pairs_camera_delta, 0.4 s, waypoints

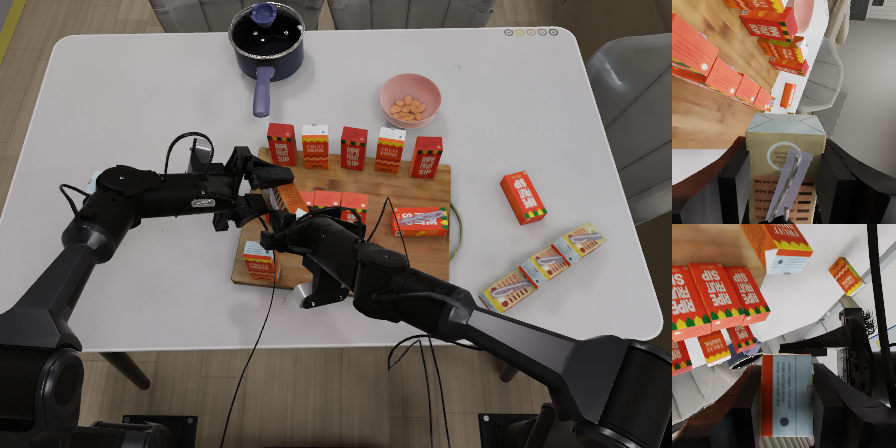R -65 -11 708, -53 -35 77, -84 9 -54, 29. L -89 -52 732, 83 -9 54, 36 -65 -66, 43. Camera 863, 0 -43 -90

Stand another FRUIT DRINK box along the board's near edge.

R: position x=+4 y=+0 z=-2 rotation rx=-3.2 ry=-0.7 rz=+3.6 grip=-8 | L: position x=-37 y=+3 z=-15 rotation rx=+3.1 ry=-3.5 rz=-3.9 grip=+28
